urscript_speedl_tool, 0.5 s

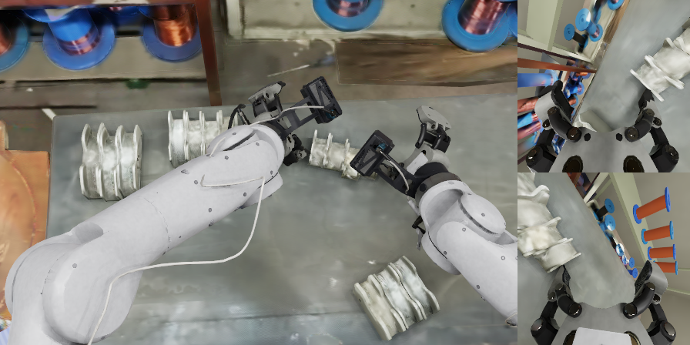R 250 1025 429, -18 52 83, 51 -68 53, 121. L 52 1037 463, 30 72 62, 50 44 -75, 120. Camera 1081, 0 94 33, 100 0 0

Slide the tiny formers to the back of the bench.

speedl(in_tool([0.069, 0.030, 0.115, 0.04, 0.20, -0.04]), a=5) # right
rq_move(0) # right
speedl(in_tool([-0.035, -0.087, 0.014, 0.15, -0.06, 0.01]), a=5) # left
rq_move(0) # left
